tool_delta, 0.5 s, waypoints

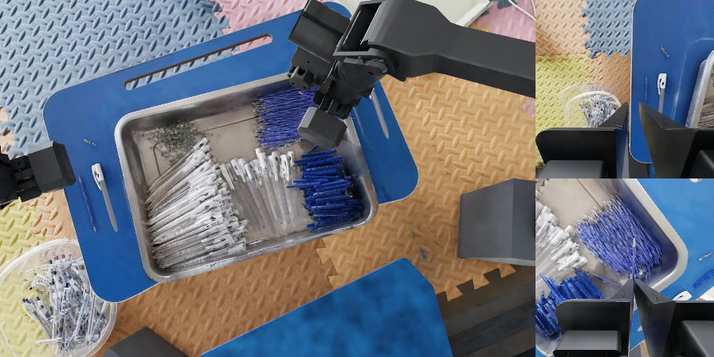R 98 682 245, -18 98 2, 43 6 90, 0. L -359 642 100, -5 99 13, 94 1 34, 13. Camera 761, 0 98 17, 100 0 0

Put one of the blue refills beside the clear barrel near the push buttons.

R457537492495506573499 L500500500500500500501
